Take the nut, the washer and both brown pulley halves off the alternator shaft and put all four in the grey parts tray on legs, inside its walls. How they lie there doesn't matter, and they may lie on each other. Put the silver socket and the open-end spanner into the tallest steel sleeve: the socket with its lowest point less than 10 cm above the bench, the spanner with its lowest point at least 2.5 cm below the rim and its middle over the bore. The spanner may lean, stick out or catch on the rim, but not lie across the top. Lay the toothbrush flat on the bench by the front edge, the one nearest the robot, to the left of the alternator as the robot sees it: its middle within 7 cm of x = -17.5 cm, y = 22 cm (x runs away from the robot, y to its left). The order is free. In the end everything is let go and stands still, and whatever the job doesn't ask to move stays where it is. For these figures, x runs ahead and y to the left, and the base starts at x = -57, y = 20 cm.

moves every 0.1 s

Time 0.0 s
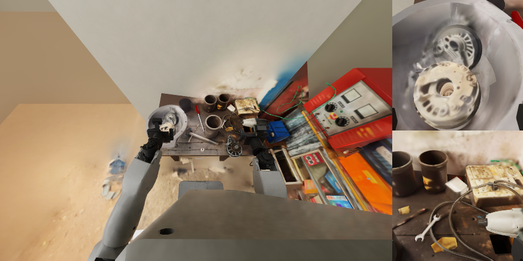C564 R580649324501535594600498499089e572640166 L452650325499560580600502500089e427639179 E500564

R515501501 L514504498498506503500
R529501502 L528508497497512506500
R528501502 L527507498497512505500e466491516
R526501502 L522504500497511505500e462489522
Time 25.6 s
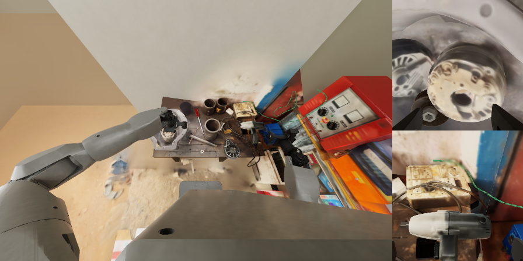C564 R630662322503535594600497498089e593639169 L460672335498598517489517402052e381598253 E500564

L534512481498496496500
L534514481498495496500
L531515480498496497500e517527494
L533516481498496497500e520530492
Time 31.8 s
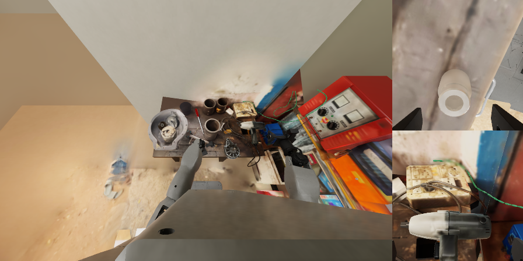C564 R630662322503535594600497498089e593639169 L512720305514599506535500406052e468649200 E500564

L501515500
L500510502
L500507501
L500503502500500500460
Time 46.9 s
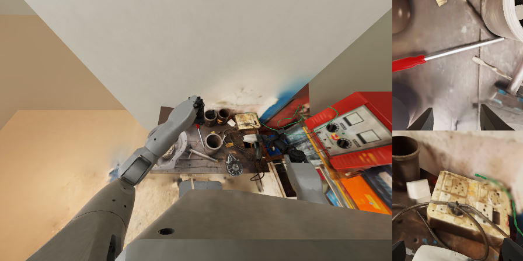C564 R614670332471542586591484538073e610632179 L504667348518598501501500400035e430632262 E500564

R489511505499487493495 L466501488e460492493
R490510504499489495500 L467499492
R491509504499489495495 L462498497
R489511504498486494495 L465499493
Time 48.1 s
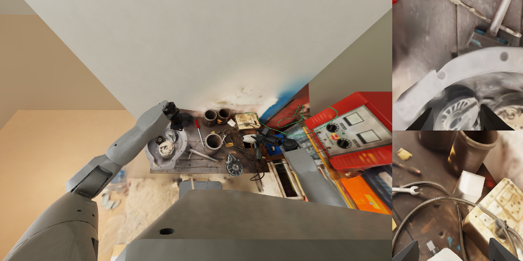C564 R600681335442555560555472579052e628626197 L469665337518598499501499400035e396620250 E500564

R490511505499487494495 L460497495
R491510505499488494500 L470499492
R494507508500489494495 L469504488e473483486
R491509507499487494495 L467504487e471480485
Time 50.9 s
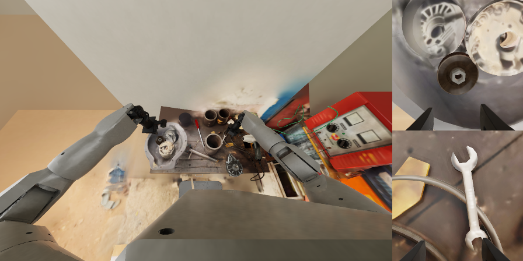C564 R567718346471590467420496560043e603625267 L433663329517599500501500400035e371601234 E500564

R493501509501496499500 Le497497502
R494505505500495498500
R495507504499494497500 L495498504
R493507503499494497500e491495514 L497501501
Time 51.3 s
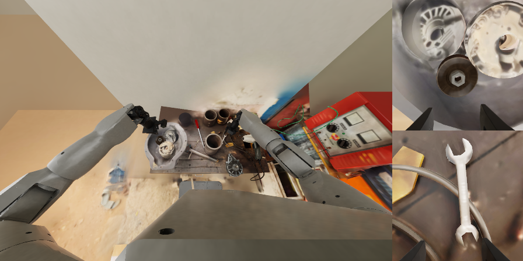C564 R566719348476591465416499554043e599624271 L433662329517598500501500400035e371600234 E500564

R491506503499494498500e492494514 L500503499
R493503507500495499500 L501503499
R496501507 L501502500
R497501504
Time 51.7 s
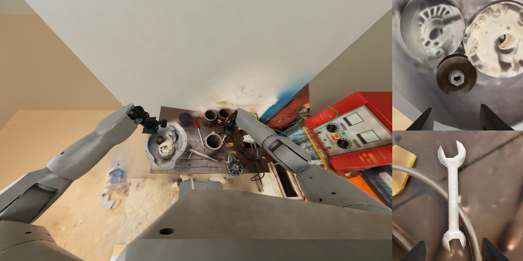C564 R562720349480591463413501549043e596623275 L433663329517599500500500400035e370600234 E500564

R499502501
R501502500 L500502499
R501503500 L500502499
R500502500 L499502500
R500502500 L500502500
L500502500
R500502500 L500502499
L500502499
hold
R501502500
R501502500
hold
hold
R500502499 L500502500
L501502500
R500502500
R500502500
R499502500 L500502500
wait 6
R501505500500499499500
R501508500500498499500
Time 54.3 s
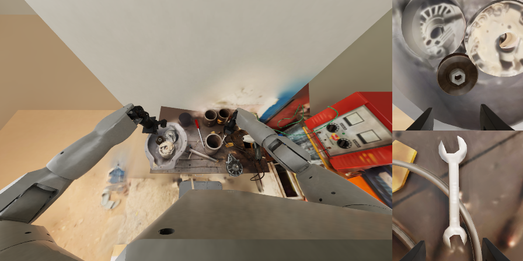C564 R563720350481591463413501549043e596622275 L433662329517599500501500400035e370600234 E500564

R501509500500498500500
R497508501500498501500
R498507502500498500500
R499506502e498495509
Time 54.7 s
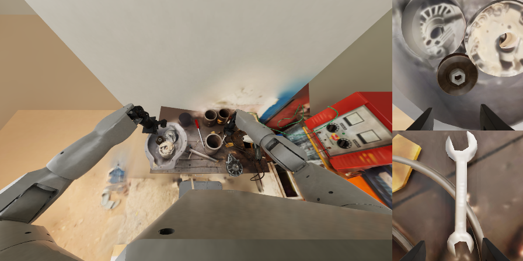C564 R564724349482591462411502546043e593622277 L433662329517599500501500400035e370600234 E500564

R498507502e500495509
R500505505
R501503505
R499505503
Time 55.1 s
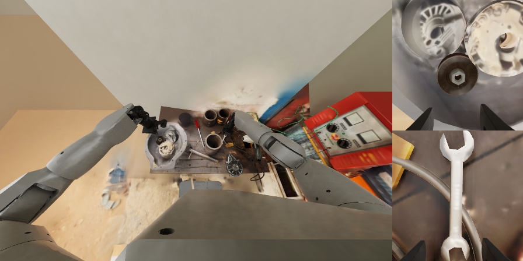C564 R563726349482591462411502546043e592621279 L433662329517599500501500400035e370600234 E500564

R500507501
R500507501
R496507500
R496507501e496497507
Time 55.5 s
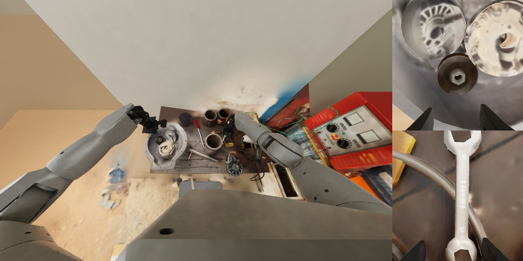C564 R564728349483591462411502546043e590621280 L433662329517599500501500400035e370600234 E500564

R497506502e498496507
R500500500500500500500 B500500500
R500500500500500500500
R499497498
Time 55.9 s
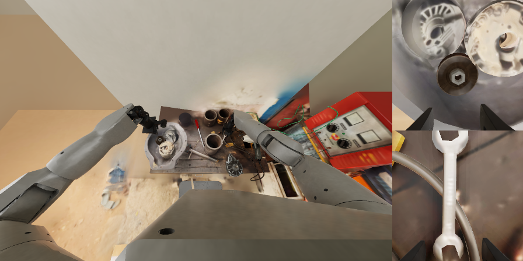C564 R562728351481591463411500545043e590619281 L433662329517599500501500400035e370600234 E500564

R500498497
Re501502498
hold
hold
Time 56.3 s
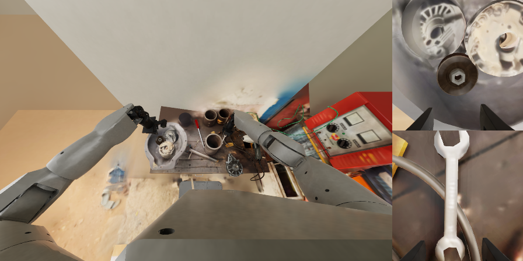C564 R562727350481591463411500545043e591620280 L433662329517599500501500400035e370600234 E500564

R500502499
R500502499
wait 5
R499500498498500501500
R498498495497500502500
R496498494496501503500
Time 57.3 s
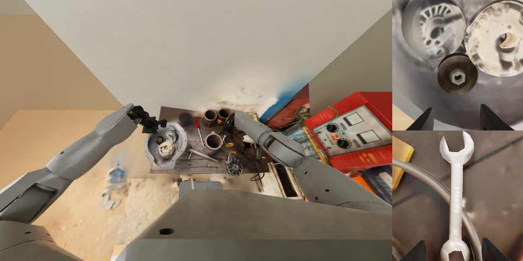C564 R562726348480589460411501546043e591620280 L433662329517599500501500400035e370600234 E500564

R496498495496501502500
R498499495497500501490
R498499496497500502490
R497500496496500503495e509483517
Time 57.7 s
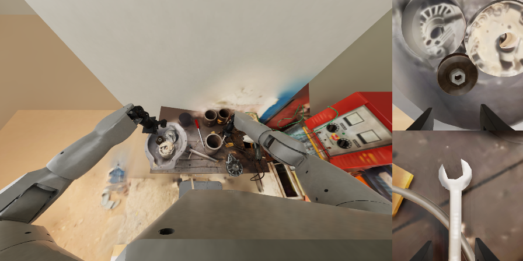C564 R560727343477586454411501546032e593618281 L433662329517599500501500400035e370600234 E500564

R501498500497500502500e508481519
R501495504497501502492e511492514
R502495504497501502492
R502501499497501502500 L500504500
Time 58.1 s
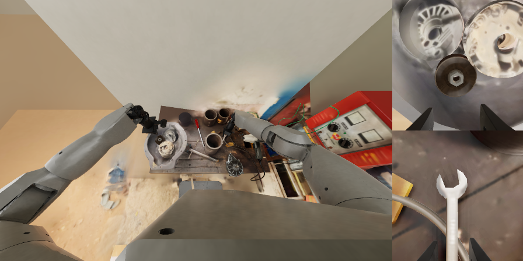C564 R559723344474583451412500547024e596613286 L433661328517599500500500400035e370599234 E500564

R500504496498500502500 L500502501
R499506493e504508498
R498507496
R499507496
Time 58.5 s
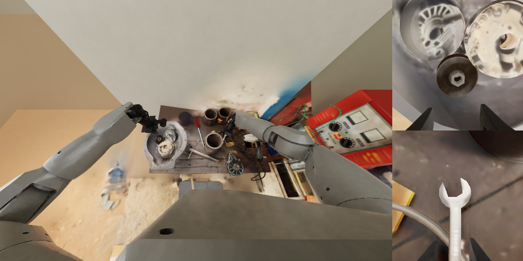C565 R560723339473582449411500546024e600613283 L435660326517599500501500400035e372599232 E500564

R500506498
R500505499
R500505500
R499506500
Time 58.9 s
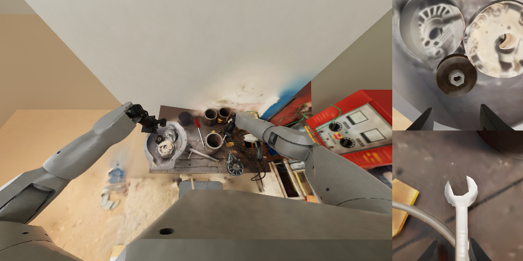C565 R561724338474582450412501547024e600613282 L435660326517599500501500400035e372599231 E500564

R500506500
R498505501
R498504501
R497504501
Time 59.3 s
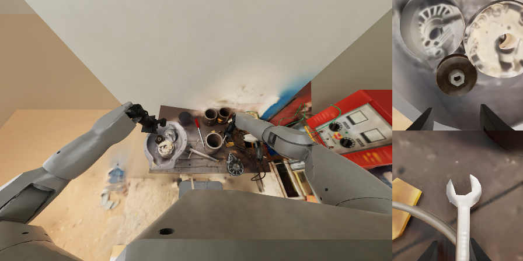C565 R562725338474582449412501547024e599613283 L435660326517599500501500400035e372599232 E500564

R500500500
R500500500500500500500
hold
R499502500
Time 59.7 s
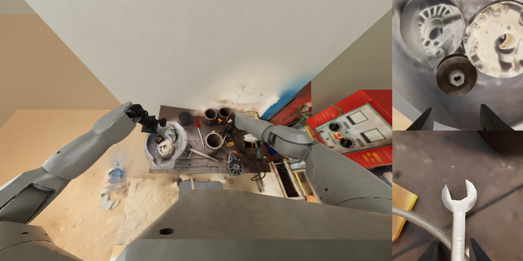C565 R561725337474582449411501546024e599613283 L435660326517599500501500400035e371599232 E500564

R499502500
R499502500
R498501501500500500493
R497501502500500500493
R497501502500500500480
R499501502500500500484
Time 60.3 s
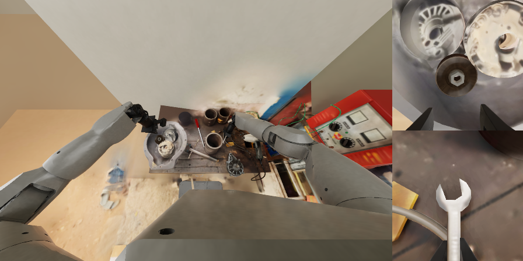C565 R561725337474582449412501547009e599612283 L435660326517599500501500400035e371599232 E500564

R500501501500500500492
R499501501500500500492
R499501501500500500492
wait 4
R500502500
R500502500
R500502500
R500502500
R500502500
R500502500
R500502500
R500502500
R500502500
R500502500
R500502500
R500502499
R500502500
R501502500
R500502500
R500502500
R500502500
R500502500
R500502500
hold
R500502500
R500499500
R500496500
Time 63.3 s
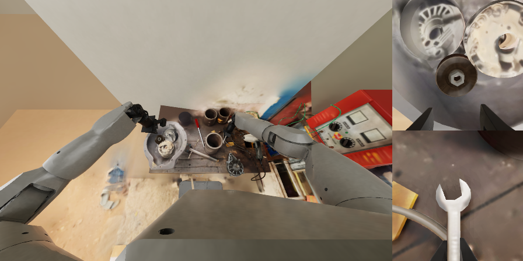C565 R561725337474582449412501547009e599612284 L435660326517599500501500400035e371599232 E500564

R500478500506499499492
R501461502512498497492
R508448503516497496492e572474482
R512441504518497495492e570472478
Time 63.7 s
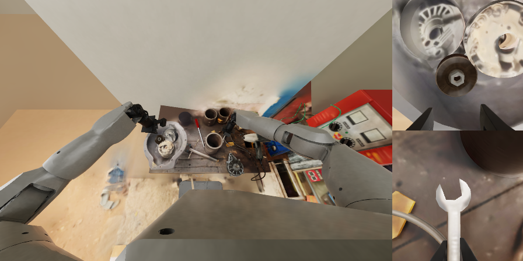C565 R558713338478588458410499544009e614606281 L435660326517599500501500400035e371599232 E500564

R509437502519498495492e565472477
R504436498519497495492e558471478
R501436498520496495492e550472480
R499437501520496496492e541473483
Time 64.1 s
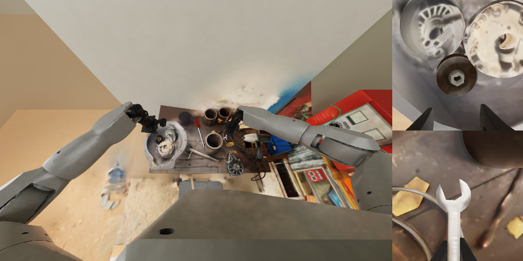C565 R559693337485596478409495540009e632597275 L435660326517599500501500400035e371599232 E500564

R496441499518497496492e533477485
R495448497515497496492
R493457495516497495492
R488461494518497495492
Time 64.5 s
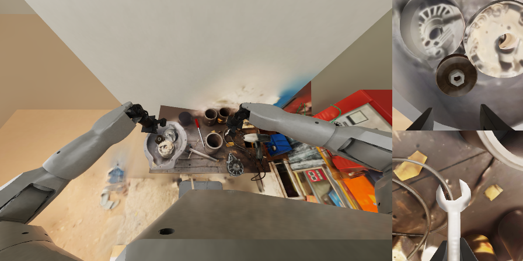C565 R557672337492600502407492536009e642589270 L435660326517599500501500400035e371599232 E500564

R478469489518496496492
R471476486518496496492
R467485483518496496492
R466491480517496496492
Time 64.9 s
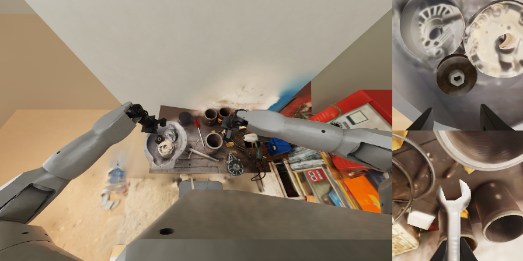C565 R548662334498597525405490530009e643588270 L435660326517599500501500400035e371599231 E500564

R475496486511497498492e491515501
R477501486509497498492e490518500
R480504487511498497492
R479503487511498497492
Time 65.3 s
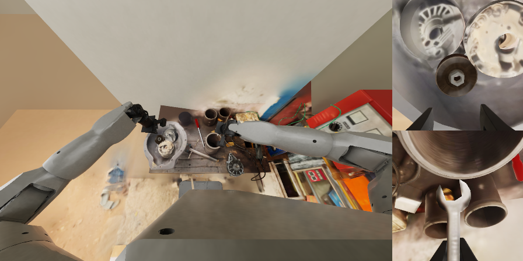C565 R539661329502590543404490525009e639593270 L435660326517599500501500400035e371599231 E500564

R485503489506498498492
R486502492505498499492
R489502494506498499492e493515496
R489503495506498499492e493517494
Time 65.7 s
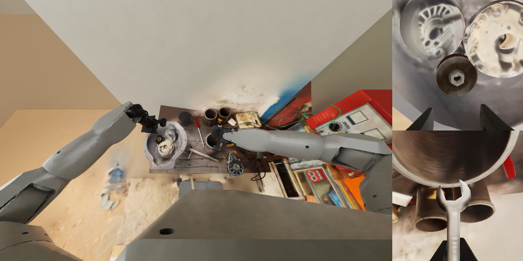C565 R533661326503586551403490521009e635597271 L435660326517599500501500400035e371599231 E500564

R491505492504499499492
R492506492503499499492
R491503494504499500492
R492502496504499499492
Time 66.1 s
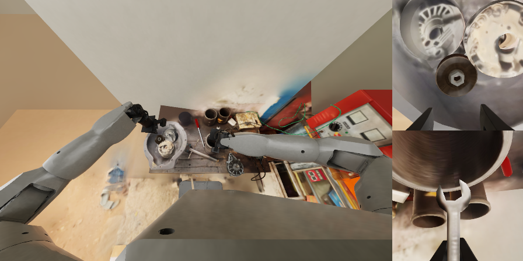C565 R531662324504583555403491520009e634600270 L435660326517599500501500400035e371599231 E500564

R493502496504499499492e494514495
R494502497e496513493
R496505495
R499503497
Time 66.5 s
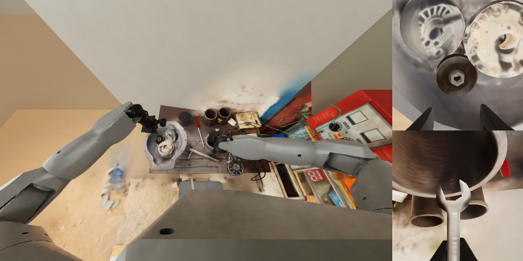C565 R530663322504582556402491519009e632603268 L435660326517599500501500400035e371599231 E500564

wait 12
R500502500
R500502500
R500502500
R500502500
R501502500
R500502500
R500502500
R500502500
R500502500
R500502500
R500502500
R500517501
R500532501
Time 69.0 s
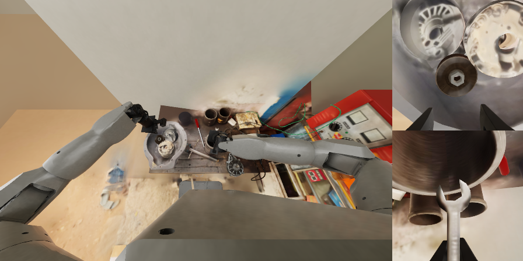C565 R529664324503581558402491519009e632604268 L435660326517599500501500400035e371599231 E500564

R500535501
R500535494e493519488
R499529497e494519487
R499525496
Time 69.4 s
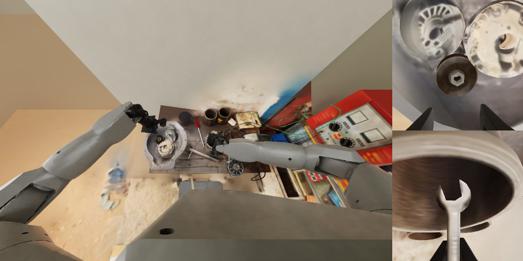C565 R529675323504582558402491519009e630609264 L435660326517599500501500400035e371599231 E500564

R500522496
R500517499
R499514500
R499512499
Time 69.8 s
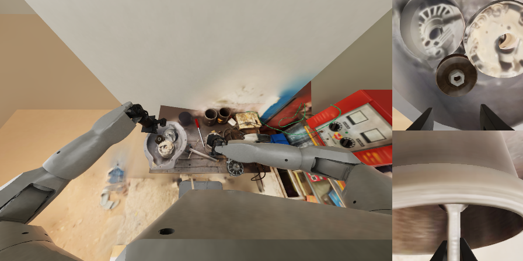C565 R530680323504582557402491519009e629611263 L435660326517599500501500400035e371599231 E500564

R499511499e497510494
R499510498e497510493
R499513495
R500512497
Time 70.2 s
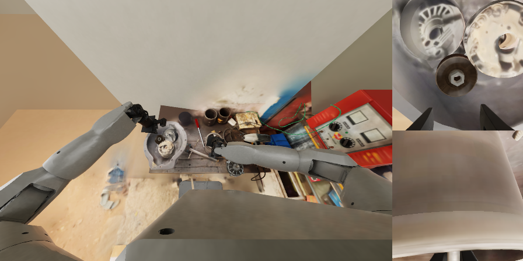C565 R530684322504582557402491519009e628613261 L435660326517599500501500400035e371599231 E500564

R500508499
R499505499500500500519
R499504499499500500519
R499503499499500500516
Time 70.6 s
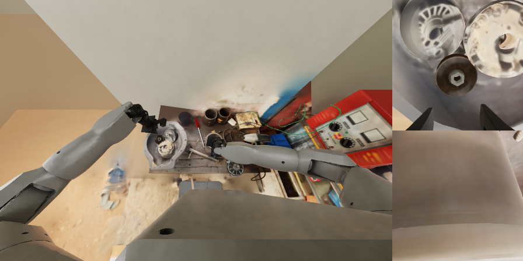C565 R529685323504582557402491519026e628613261 L435660326517599500501500400035e371599231 E500564

R500503499
R500504498
R500504499
R500503499
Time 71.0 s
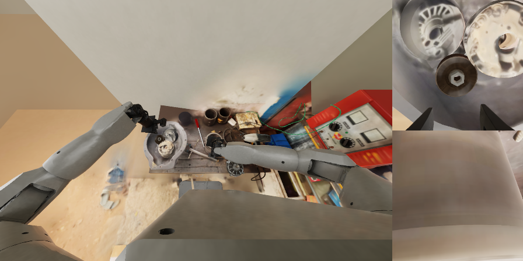C565 R529685322504582557402492519027e628613261 L435660326517599500501500400035e371599231 E500564

R500502499
R500502500
R500502500
R500502500
R500502499
hold
hold
R500502500
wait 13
R500502500
hold
R500502500
hold
R500494500
R501485501
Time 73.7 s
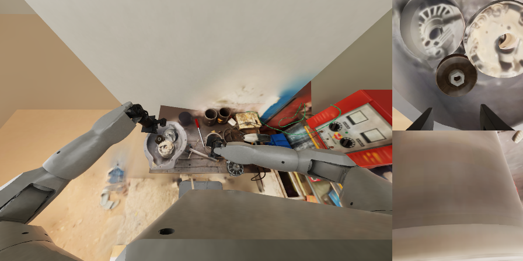C565 R529684322504583556402491519027e628613261 L435660326517599500501500400035e371599231 E500564

R500472500
R500461503
R496464508497502501500
R488473512493503502500
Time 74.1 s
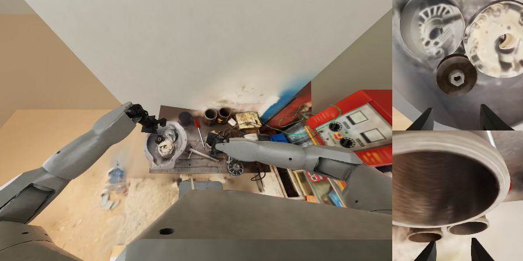C565 R528671323504585553403491521027e628610265 L435660326517599500501500400035e371599231 E500564

R480487516488503502506
R472496517485503503506
R469506519484504503505
R469511520484505502500
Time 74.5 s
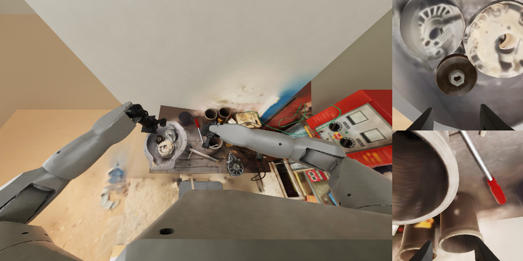C565 R518670329504594533404493529033e618612273 L435660326517599500501500400035e371599231 E500564

R471518519485504502500
R471522518486503502500
R479518513490503502500
R481521511490503502500
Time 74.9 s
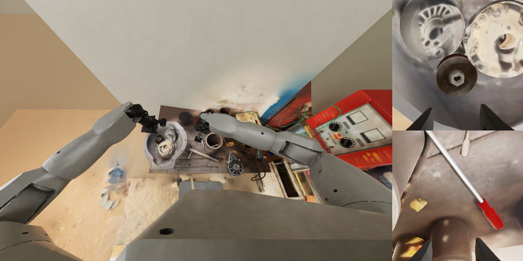C565 R509677335502599515406497534033e604615278 L435660326517599500501500400035e371599232 E500564

R480525510488503502500
R486524511490503501500
R489526506493502501500
R491528502495501502500
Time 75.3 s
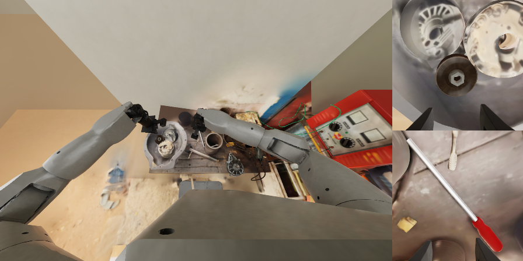C565 R504686339501600504407499537033e595617280 L435660326517599500501500400035e371599232 E500564

R495529502496501501500
R498519499
R499515499
R499515499498500500500
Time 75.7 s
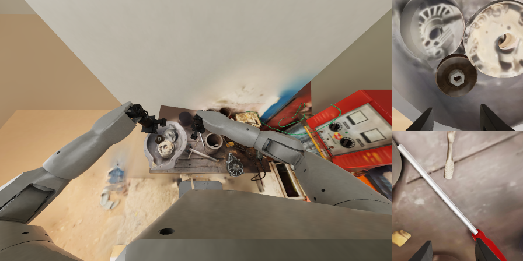C565 R504692340500600501408500538033e592619280 L435660326517599500501500400035e371599232 E500564

R500516499
R500515499
R499513498499500500500
R499511498498501500500
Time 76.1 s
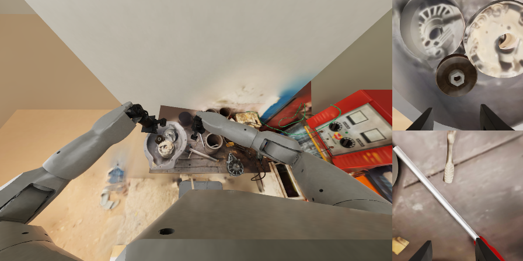C565 R504697340500600499408501539033e590620279 L435660326517599500501500400035e371599232 E500564

R499510498
R499510499
R499510499
R500507499
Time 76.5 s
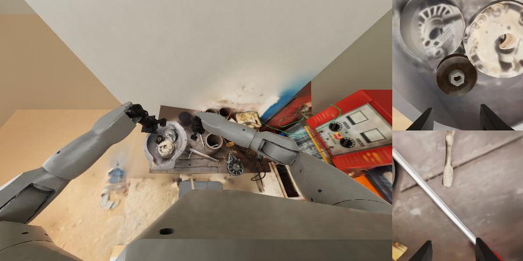C565 R503700340500600498408501540033e589620279 L435660326517599500501500400035e371599232 E500564

R500505498
R500504499
R500503499
R500503499
R500503499
R500503499
R500502500
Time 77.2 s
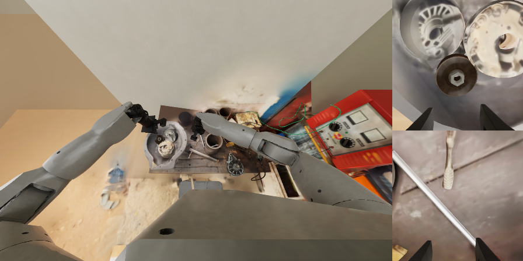C565 R503700340500600498408501540033e589621279 L435660326517599500501500400035e371599232 E500564

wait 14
R501502500
hold
R500502500
R501513498
R502523497500502500500
R502530493500503500500
R501532489500503499500
